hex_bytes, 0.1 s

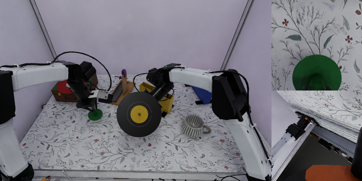R -2 493 430, -74 38 -55, 66 59 -47, 20. L -212 544 499, 23 97 4, -7 6 -100, 21. Camera 654, -1 65 76, 100 2 0

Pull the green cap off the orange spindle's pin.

800800800800800800FFF7E27F18697F4805800FFF
